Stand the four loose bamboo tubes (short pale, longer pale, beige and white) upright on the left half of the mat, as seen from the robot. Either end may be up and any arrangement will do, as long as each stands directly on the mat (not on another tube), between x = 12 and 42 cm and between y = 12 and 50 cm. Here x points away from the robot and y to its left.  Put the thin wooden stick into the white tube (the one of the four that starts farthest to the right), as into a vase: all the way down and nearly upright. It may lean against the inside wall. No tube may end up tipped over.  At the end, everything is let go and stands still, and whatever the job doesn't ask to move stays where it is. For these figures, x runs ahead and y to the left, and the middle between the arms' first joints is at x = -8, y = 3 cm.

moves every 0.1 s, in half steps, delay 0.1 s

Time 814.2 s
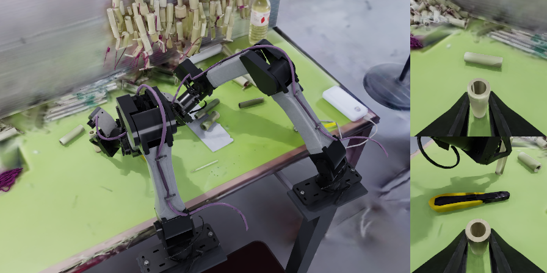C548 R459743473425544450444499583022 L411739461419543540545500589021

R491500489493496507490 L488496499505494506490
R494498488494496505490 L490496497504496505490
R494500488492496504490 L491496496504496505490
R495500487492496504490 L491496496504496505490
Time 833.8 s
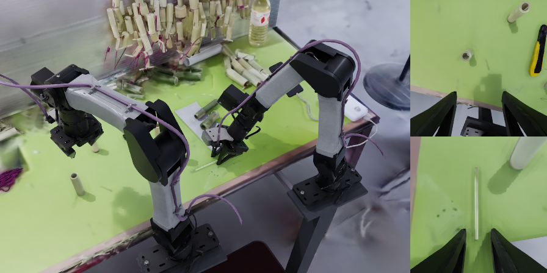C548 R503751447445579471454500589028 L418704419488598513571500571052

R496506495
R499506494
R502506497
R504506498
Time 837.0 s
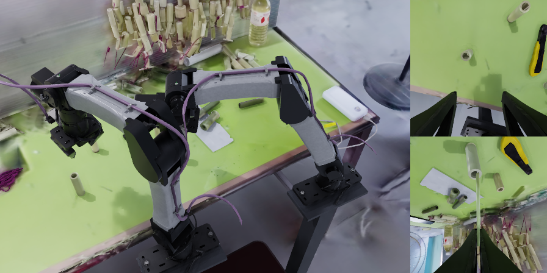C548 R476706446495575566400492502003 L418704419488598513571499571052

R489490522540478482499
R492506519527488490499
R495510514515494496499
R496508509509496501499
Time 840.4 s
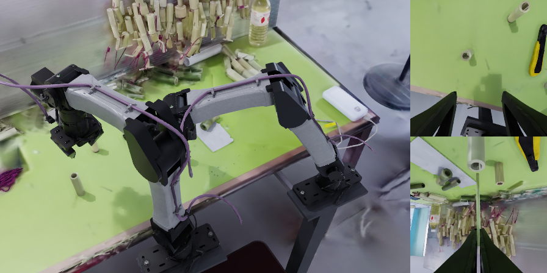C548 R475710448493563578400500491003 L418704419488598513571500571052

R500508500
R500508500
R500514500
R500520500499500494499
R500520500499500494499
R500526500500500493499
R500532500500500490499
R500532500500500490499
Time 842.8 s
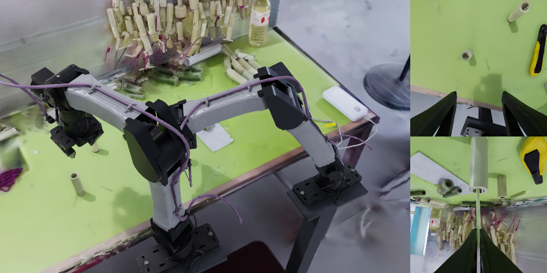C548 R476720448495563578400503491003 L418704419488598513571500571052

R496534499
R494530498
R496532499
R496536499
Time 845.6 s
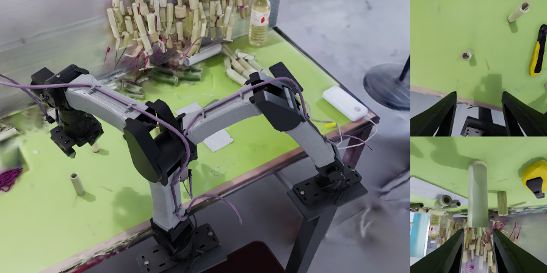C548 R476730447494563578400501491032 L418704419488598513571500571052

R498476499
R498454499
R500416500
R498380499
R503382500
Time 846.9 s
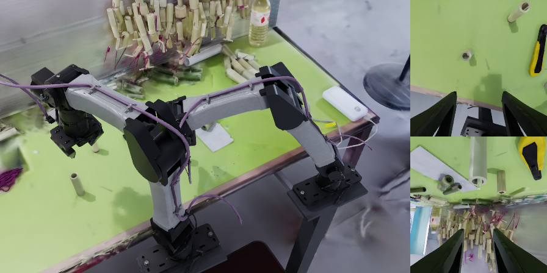C548 R475715447495563578400503491032 L418704419488598513571500571052

R500474500
R500484500
hold
R500506500
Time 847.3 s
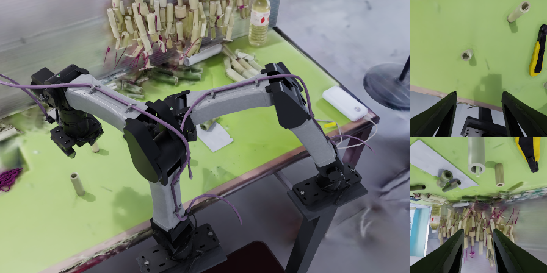C548 R475711447493563578400500491032 L418704419488598513571500571052

R500506500
R500506500
R500506500
R500506500
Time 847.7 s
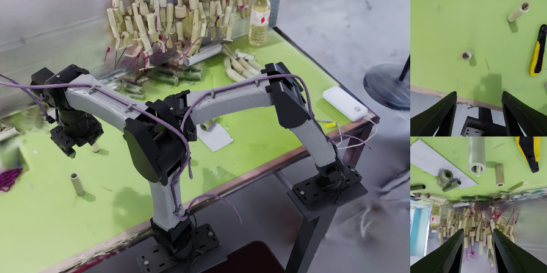C548 R475711447493563578400500491032 L418704419488598513571500571052

R500506500
R500506500
R500506500
R500506500
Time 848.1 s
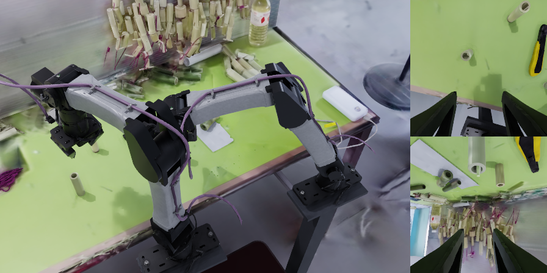C548 R475711447493563578400500491032 L418704419488598513571500571052

R500506500
R500504500
R500504500
R500504500
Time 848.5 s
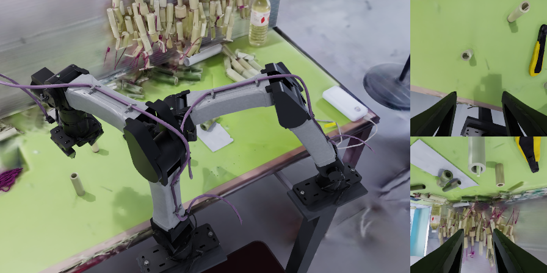C548 R475711447493563578400500491032 L418704419488598513571500571052

R500504500
R500504500
R500504500
hold
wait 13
done
